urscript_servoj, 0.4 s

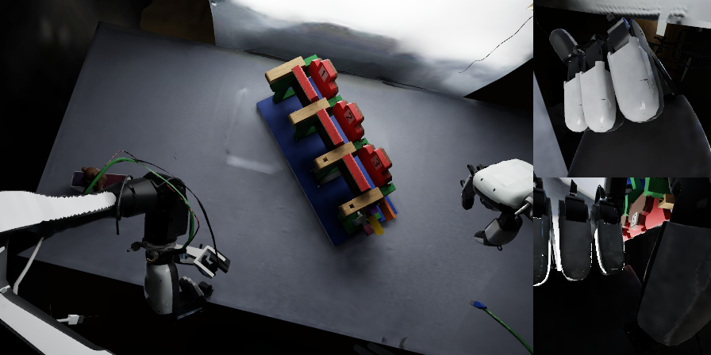R joints 14 -32 60 15 -48 -85, 384 -283 201, -42 46 -78, -89 -39 25, 44, tips 43 108 72, 47 38 78, 26 78 11, 41 75 -2, 54 74 -18. L joints 44 -53 54 -45 92 -99, 144 167 76, 6 -17 -98, -99 11 -8, 46, tips 38 -106 77, 39 -35 80, 23 -72 15, 36 -75 1, 52 -72 -12. Camera 174 47 985, 24 6 -97, 25 -97 0
servoj([0.2477, -0.5511, 1.0534, 0.2589, -0.8456, -1.4773]) # right
rq_move(135) # right
set_thumb([0.043, 0.108, 0.072]) # right
set_index([0.047, 0.038, 0.078]) # right
set_middle([0.026, 0.078, 0.011]) # right
set_ring([0.041, 0.075, -0.002]) # right
set_little([0.054, 0.074, -0.018]) # right
servoj([0.7733, -0.9318, 0.9373, -0.7806, 1.6058, -1.7337]) # left
rq_move(131) # left
set_thumb([0.038, -0.106, 0.077]) # left
set_index([0.039, -0.035, 0.080]) # left
set_middle([0.023, -0.072, 0.015]) # left
set_ring([0.036, -0.075, 0.001]) # left
set_little([0.052, -0.072, -0.012]) # left

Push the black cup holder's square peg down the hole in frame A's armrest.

servoj([0.2448, -0.5551, 1.0493, 0.2588, -0.8431, -1.4740]) # right
rq_move(118) # right
servoj([0.7849, -0.9697, 0.9659, -0.7745, 1.6224, -1.7439]) # left
rq_move(114) # left
